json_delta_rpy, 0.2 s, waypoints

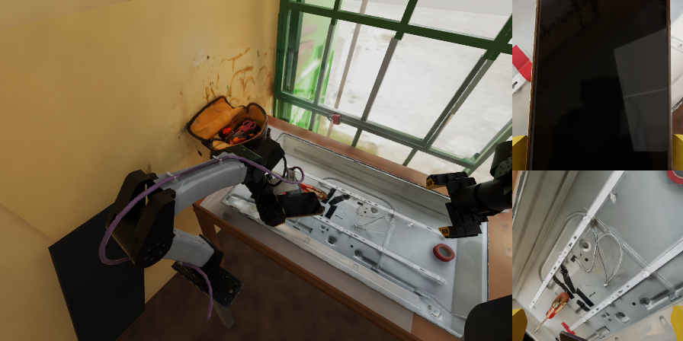R 396 -203 223, 33 22 -92, -72 -56 -40, 92. L 244 170 115, 26 -30 -92, -70 -71 3, 89. Camera -119 4 722, 56 36 -75, 54 -84 0

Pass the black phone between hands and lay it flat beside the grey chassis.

{"right": {"position": {"x": -15.5, "y": 32.9, "z": -3.5}, "rotation": {"roll": 5.3, "pitch": 6.2, "yaw": -5.1}, "grip": 1.00}, "left": {"position": {"x": 40.0, "y": -57.1, "z": 22.2}, "rotation": {"roll": -2.5, "pitch": -5.7, "yaw": 1.7}, "grip": 0.52}}
